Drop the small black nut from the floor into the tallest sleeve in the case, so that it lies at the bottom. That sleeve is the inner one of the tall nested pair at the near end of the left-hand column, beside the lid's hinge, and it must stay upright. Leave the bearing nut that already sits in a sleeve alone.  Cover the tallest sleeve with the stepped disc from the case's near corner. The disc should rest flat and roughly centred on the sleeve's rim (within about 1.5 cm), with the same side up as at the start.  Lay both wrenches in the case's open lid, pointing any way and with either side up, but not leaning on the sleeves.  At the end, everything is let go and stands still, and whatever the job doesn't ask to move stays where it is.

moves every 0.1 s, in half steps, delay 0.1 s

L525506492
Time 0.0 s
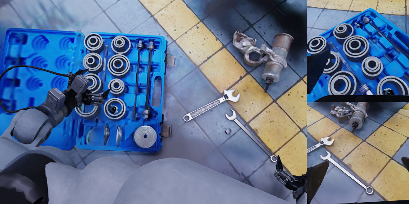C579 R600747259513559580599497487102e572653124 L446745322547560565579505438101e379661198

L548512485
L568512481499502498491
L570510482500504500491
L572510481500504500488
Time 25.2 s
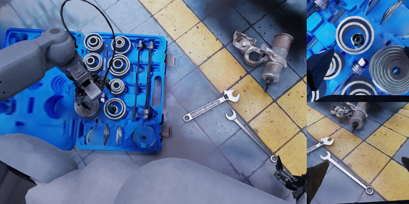C579 R600747259513559580599497487102e572653124 L446767304529591469425501434090e372656271

L575492504501498497493
L575494504499496498491
L575494504499494498493
L576494505498490496491
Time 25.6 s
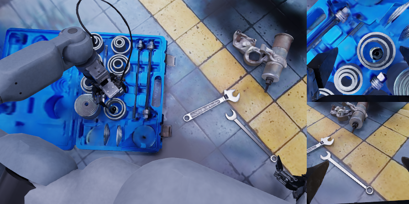C579 R600747259513559580599497487102e572653124 L460767305530591470427502431080e377663272

L573492504500490496493
L572494502500488496490
L575494504498486496493
L575496504498484496491e527522513
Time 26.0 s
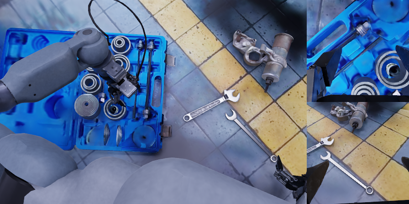C579 R600747259513559580599497487102e572653124 L475766306535590473435503424071e382670273

L573496504500482494493e524520510
L572496502500480494490
L576496501498478494493
L576496501499476492490
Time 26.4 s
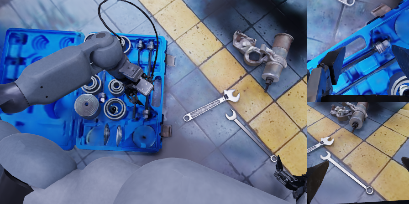C579 R600747259513559580599497487102e572653124 L489765307541589479447504415061e387675273

L575498504499474492493
L573500498497474493491
L575502497497474493494
L572506501497472493492
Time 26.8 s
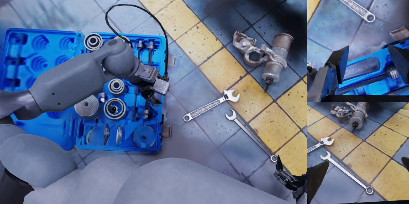C579 R600747259513559580599497487102e572653124 L504766309549586488465506406052e393683270

L572510501497472493494
L569516500497472493494
L566524498498472494500
L562532498498470494500
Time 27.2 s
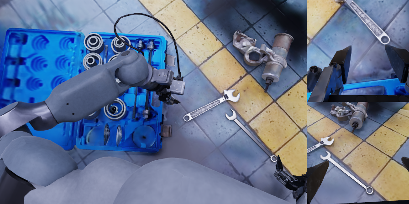C579 R600747259513559580599497487102e572653124 L518768310554584498486507401046e402691263

L562534498497470493500e559546443
L558540498497472493500e562544440
L556544499496472495500
L552546500496472495500
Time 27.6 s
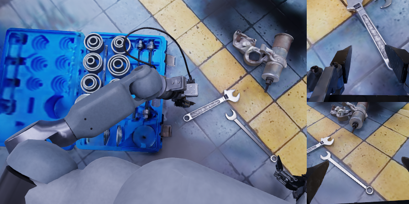C579 R600747259513559580599497487102e572653124 L531775311557581510507507400046e414699253

L554546499498472494500
L551548498496472495500
L552548494496474495500
L531532496497484497500
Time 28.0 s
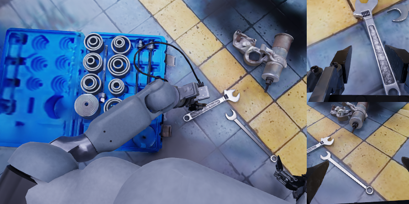C579 R600747259513559580599497487102e572653124 L542783313558579521527506404046e426704244

L526528494497486497500
L528528504498482496500
L536528492496484495500e529504497
L521522493497490497500e510500513
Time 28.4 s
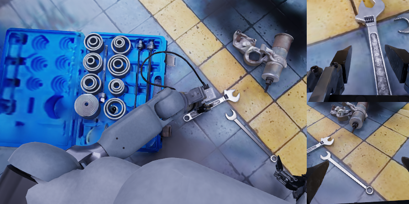C579 R600747259513559580599497487102e572653124 L548788312557578526539503408046e434706240

L515516500500494500500
L518512501499494498500
L523510497499494498500
L516510502499494498500e505500517
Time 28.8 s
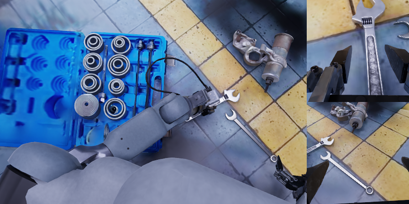C579 R600747259513559580599497487102e572653124 L550791313556578529543503410046e436706240

L516510502499494498500e500500526
L512512502500496500500
L516510498499496498500
L514506498
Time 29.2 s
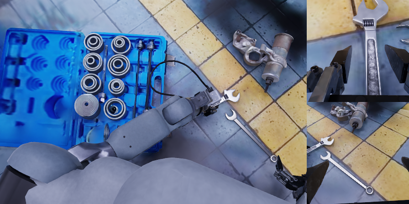C579 R600747259513559580599497487102e572653124 L552793313556577531547502412046e437706243

L508502499e495498519
Le489498522
hold
L504498500
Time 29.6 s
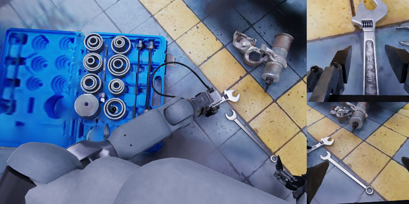C579 R600747259513559580599497487102e572653124 L553793313556577531547502412046e437706244

L503498501
hold
hold
L504498500
L504498500
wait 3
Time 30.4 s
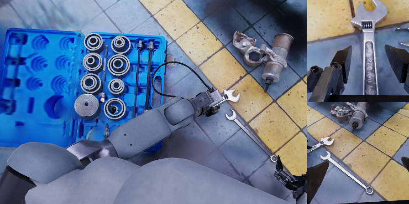C579 R600747259513559580599497487102e572653124 L553793313556577531547502412046e437706245

hold
L502514499500500500493
L504522498500500500493
L503526497501500502494
L502518499e494498528
L502514499500500500494e490496534
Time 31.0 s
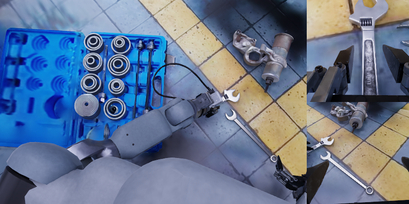C579 R600747259513559580599497487102e572653124 L555797312556577531548501412039e438706246

L499514503501504502495
L500516500
L502516499
L503516497
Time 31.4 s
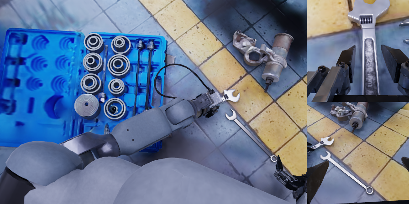C579 R600747259513559580599497487102e572653124 L554800313556577531547502412036e438705251

L503510497500500500465e496496521
L499504498500500500465e493496520
L496500502503502501476
L498502501500500500480
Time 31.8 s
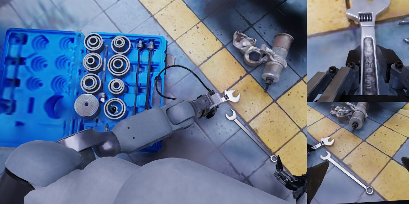C579 R600747259513559580599497487102e572653124 L555801313556577531547501412021e437705252

L498502501500500500480
L498502501501500502480
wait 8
L479476502
L463452505
L475450508
L490436508501500493490e453490513
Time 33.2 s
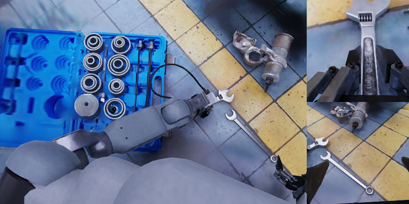C579 R600747259513559580599497487102e572653124 L548797313553579531547503412021e430704252

L484428502500500494490e443486515
L469424509
L489438505501502493490
L489438505501502493490
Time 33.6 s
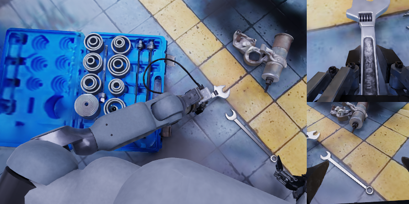C579 R600747259513559580599497487102e572653124 L542786314554578531547503412021e420701254

L476434504
L468424507
L486440504502500495490e460482514
L483446505501500493490e456478518
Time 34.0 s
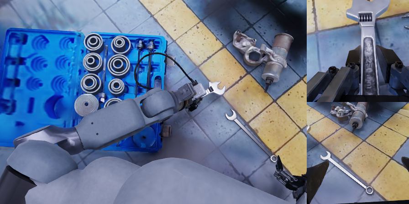C579 R600747259513559580599497487102e572653124 L534777315554578531547502412021e412698254

L467444505
L475452508
L472458505
L458458502e445464514
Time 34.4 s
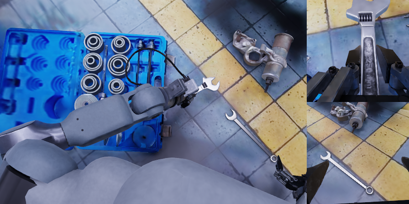C579 R600747259513559580599497487102e572653124 L527770316555578531547502412021e402693256

L437466511e433454517
L440472512503498497490
L443480504
L441484505e446452510
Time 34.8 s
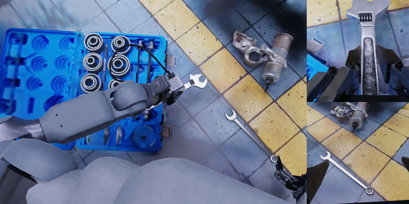C579 R600747259513559580599497487102e572653124 L513767318555578532548502412021e391685258

L437486509e445446514
L437488511
L440490506499498498490
L438488508
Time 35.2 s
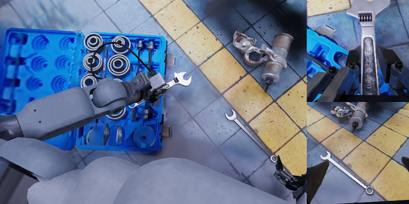C579 R600747259513559580599497487102e572653124 L498767320554578532549502413021e380675258

L438488508501496497490
L438490508
L438490506500494496490e463446500
L437490509500492496490
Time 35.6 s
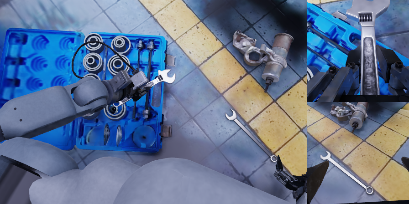C579 R600747259513559580599497487102e572653124 L484766322553577534552502415021e373665257

L435492510502490499490
L435494510500488500490
L435492510499486498490
L436490512501486497490
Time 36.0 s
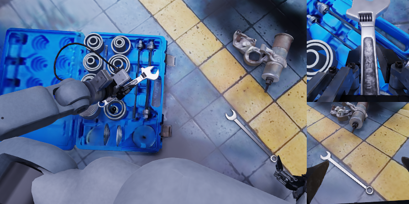C579 R600747259513559580599497487102e572653124 L469766324550578539559502420021e367655257

L433492510501484497490
L433494510501482497490
L433496510502480499490
L433496510500480500490e486468486
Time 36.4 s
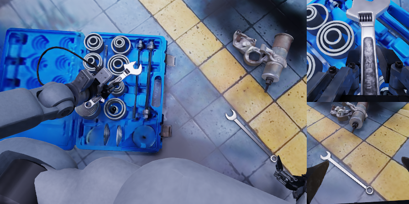C579 R600747259513559580599497487102e572653124 L454766327544577545570502428021e363647256

L435494510499478498490e488470486
L432494513501474497490
L432494513502474499490
L433494510502474499490
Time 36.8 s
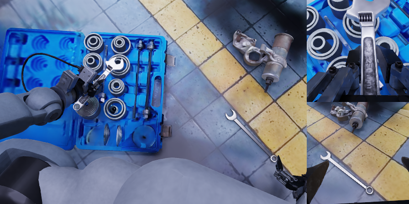C579 R600747259513559580599497487102e572653124 L439766329535577552581502442021e361641254

L434494512502472499490
L434494512502472499490
L434496512502474499490
L432496513502474499490
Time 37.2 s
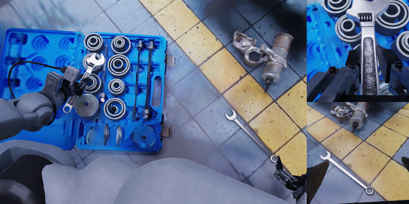C579 R600747259513559580599497487102e573653124 L424766331524577559592502460021e360637252

R495522509495488498492 L432500513501476497490
R488546518488478498492 L434502514501478497490e496500476
R488560522486472497486 L433508515502480499490e499508470
R486562523485470495490 L434512514502482499490
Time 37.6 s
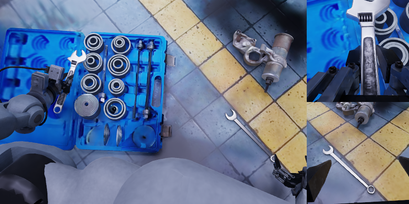C579 R597754262503563578600495501092e580655129 L410767332514577562597502475021e359636249

R488564522485470495485 L435518516502488499490
R488564522485470495489 L436520518502490499490
R488564522485472495485 L436524518502492499490
R488562524485472495490 L440528516
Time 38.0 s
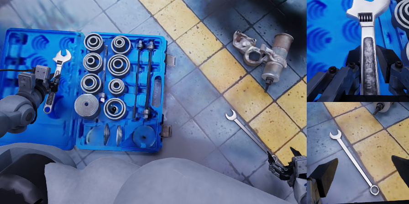C579 R594767266489571569597493523075e591661140 L396773334509578562598502482021e359639246

R488562524485470495485 L440532516
R490562524485470495490 L438532517e509536481
R490564524485470495485 L438532517e510538483
R491562525486472497490 L440532516
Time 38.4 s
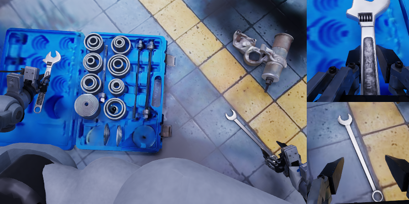C579 R591779269477579557589494545059e597667152 L384781335509578562598502483021e361645243

R495536519491484499494 L461516516
R498530516492488497490 L471514514
R494536511490484498491 L474516515
R491536515491484499494 L469516513
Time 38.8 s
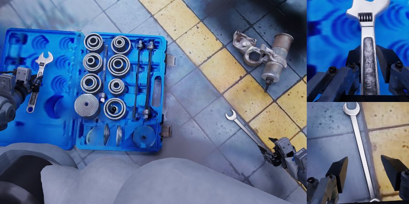C579 R589787272471583548583496556046e600673162 L376786337509578562599502483021e362650242

R496526512495488498500 L477510512
R496520510497490497492 L490510513
R494518507496492500492 L498512512
R496516506496494500494 L500512511
